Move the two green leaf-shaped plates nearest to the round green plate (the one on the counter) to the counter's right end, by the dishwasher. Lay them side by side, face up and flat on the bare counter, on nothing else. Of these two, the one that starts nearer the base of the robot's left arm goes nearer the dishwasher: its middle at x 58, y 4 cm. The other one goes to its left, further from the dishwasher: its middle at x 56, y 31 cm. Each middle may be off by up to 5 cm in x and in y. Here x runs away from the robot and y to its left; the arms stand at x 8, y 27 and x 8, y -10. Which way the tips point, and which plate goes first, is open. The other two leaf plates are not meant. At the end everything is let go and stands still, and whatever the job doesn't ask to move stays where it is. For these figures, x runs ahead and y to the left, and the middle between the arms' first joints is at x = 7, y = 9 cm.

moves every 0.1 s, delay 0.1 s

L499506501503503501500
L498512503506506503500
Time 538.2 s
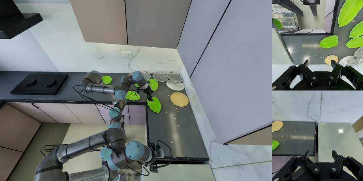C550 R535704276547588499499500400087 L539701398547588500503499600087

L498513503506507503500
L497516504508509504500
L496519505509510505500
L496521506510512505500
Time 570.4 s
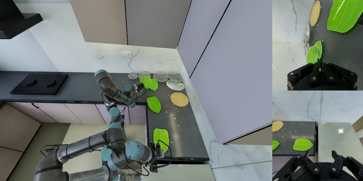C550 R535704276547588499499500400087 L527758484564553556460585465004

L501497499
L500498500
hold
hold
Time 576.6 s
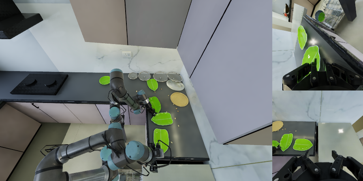C550 R535704276547588499499500400087 L552781391549567444455574550026

L490482511
L492479509
L493477508
L495476507500500499521
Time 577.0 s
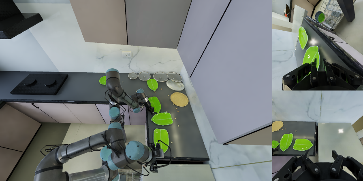C550 R535704276547588499499500400087 L549778394549567444455574550026

L495475506500500499521
L496475505500500499539
L497475505500500499539
L497474504500500499540
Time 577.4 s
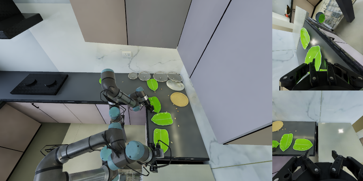C550 R535704276547588499499500400087 L548772396549567444455574550043

L497474504500500499536
L498474504500500500528
L498474504500500500522
L498474503500500500511
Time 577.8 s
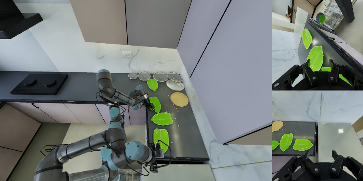C550 R535704276547588499499500400087 L547767397549567444455574550079

L498474503500500499505
L499480502
L500485501
L500491501
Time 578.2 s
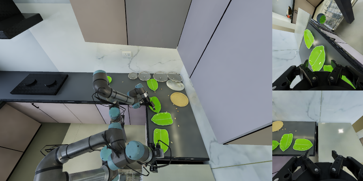C550 R535704276547588499499500400087 L546761397549567444455574550087

L501494500
L501496500
L501497500
L501498500
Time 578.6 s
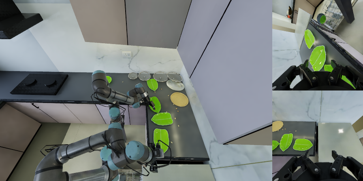C550 R535704276547588499499500400087 L546760397549567444456575550087

hold
hold
hold
hold
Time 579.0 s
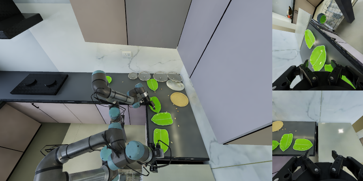C550 R535704276547588499499500400087 L546759397549566444456575550087

hold
hold
hold
hold
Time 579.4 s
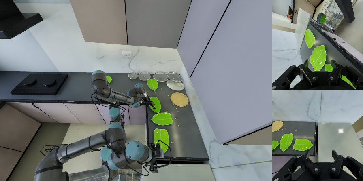C550 R535704276547588499499500400087 L546759397550566444456575550087

hold
hold
hold
hold
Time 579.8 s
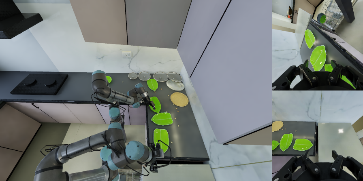C550 R535704276547588499499500400087 L546759397550566444456575550087

hold
hold
hold
hold
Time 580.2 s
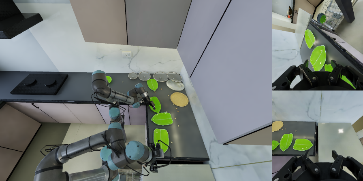C550 R535704276547588499499500400087 L546759397550566444456575550087

done
